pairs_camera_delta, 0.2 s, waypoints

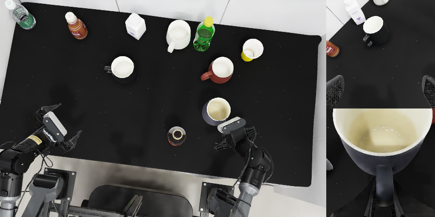R 210 66 1172, -31 -41 86, 90 -43 11, 13. L -296 35 1055, 43 -47 77, 58 80 17, 99. Camera 1299, 0 -15 -99

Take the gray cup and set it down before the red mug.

R: position x=+8 y=+3 z=-4 rotation rx=+2.5 ry=+1.5 rz=+2.2 grip=-13 | L: position x=-3 y=+4 z=+9 rotation rx=-2.4 ry=-1.4 rz=+0.2 grip=+1
